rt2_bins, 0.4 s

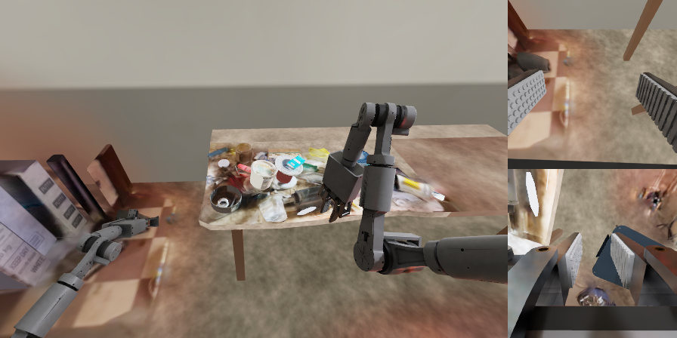R 463 -232 192, -1 1 -100, -90 -43 0, 29. L 600 433 -20, 73 -1 -68, -1 -100 0, 81. Base. Camera 56 -1 723, 75 -1 -66, -1 -100 0

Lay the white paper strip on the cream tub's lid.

0 128 128 128 128 128 128 158 128 128 128 128 128 128 0 143 131 128
